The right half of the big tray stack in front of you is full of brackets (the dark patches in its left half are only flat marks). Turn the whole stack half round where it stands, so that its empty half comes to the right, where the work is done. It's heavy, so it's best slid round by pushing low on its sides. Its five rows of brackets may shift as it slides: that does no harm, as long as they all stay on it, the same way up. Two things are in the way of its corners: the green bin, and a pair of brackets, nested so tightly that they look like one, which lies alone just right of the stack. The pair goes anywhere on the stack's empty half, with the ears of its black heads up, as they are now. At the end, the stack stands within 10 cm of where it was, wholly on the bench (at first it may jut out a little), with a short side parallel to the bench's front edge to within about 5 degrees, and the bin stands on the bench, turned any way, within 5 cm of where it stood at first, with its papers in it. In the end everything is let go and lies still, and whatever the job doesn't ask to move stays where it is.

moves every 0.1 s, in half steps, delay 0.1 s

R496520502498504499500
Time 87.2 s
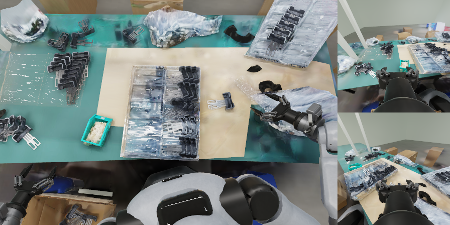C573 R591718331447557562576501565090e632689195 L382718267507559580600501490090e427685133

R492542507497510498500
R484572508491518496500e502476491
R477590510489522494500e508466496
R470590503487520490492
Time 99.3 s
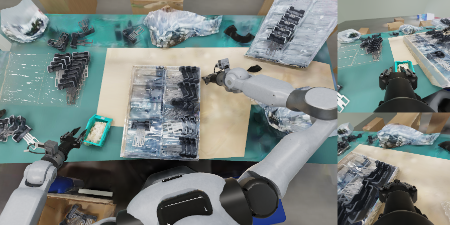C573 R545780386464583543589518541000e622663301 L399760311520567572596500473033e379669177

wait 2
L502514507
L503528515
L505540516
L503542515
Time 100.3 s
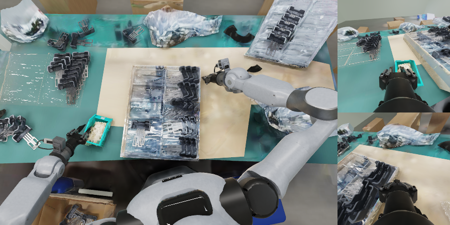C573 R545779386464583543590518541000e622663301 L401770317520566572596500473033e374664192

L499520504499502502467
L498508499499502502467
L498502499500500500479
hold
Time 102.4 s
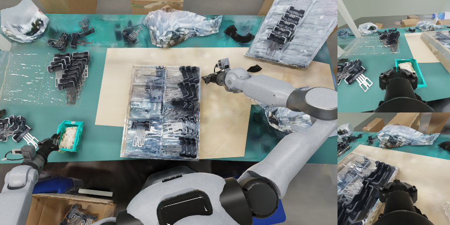C573 R545779386464583543589518541000e622663301 L365768308505568573600500493003e379669178

L439488494502490501498
L472488504
L488486509
L500486510
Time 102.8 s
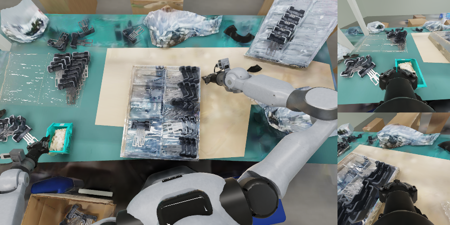C573 R545779386464583543589518541000e622663301 L355768305501568573600500499003e379669177

L500486510
L500488510
L500488510
L501492508
L501494506
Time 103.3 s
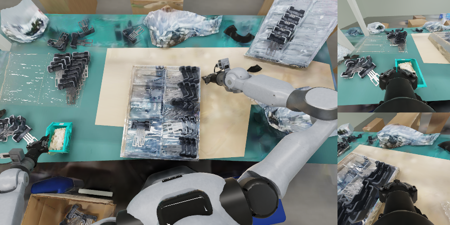C573 R545779386464583543589518541000e622663301 L355767306500568574600500499003e379669177

L502496501
L502498501
hold
hold
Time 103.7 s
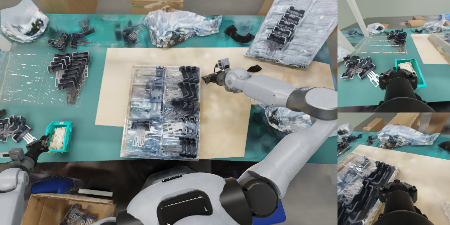C573 R545779386464583543589518541000e622663301 L355766307501567574600500499003e379669177

hold
L498516499
L498532499
L499544494
L500546493
L500530493
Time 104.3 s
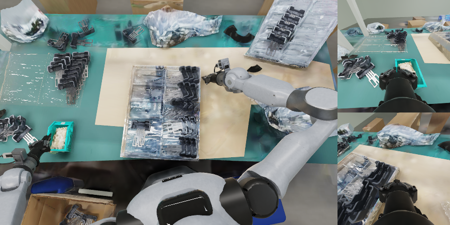C573 R545779386464583543589518541000e622663301 L355771307501566575600500499003e378668181

L499516494
L498506496500500500526
L498504496500500500526
L499506494500500500520
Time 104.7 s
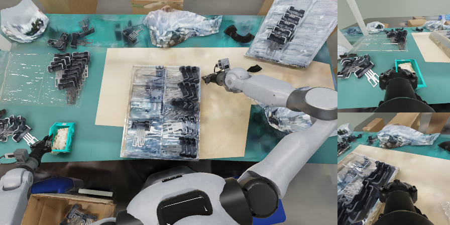C573 R545779386464583543589518541000e622663301 L355773307501566575600500499015e377667183

L500508493498500499505
L501506496
L500502497
hold
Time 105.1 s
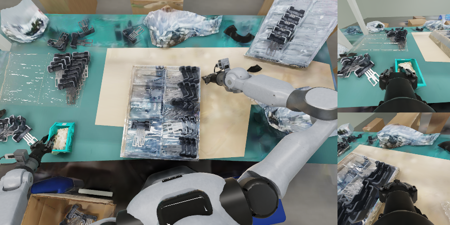C573 R545779386464583543589518541000e622663301 L355774307501567575600500499027e377668182

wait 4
L500482490
L501466483
L499438479
L500422477507498500500
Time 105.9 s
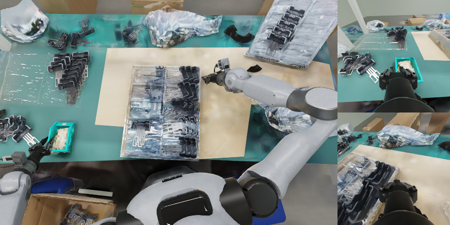C573 R545779386464583543589518541000e622663301 L355771302501568573600500499027e380669176

L509432484507498500500
L523452493504498498500
L557474501500500493493
L582494497497500490493
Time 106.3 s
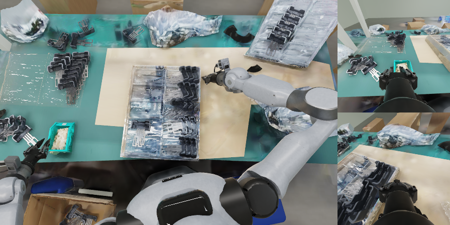C573 R545779386464583543589518541000e622663301 L358760299501566575600498500027e386674165

L611500499494502488485
L624502499492502484489
L631504499491504483487
L631512497488506483493
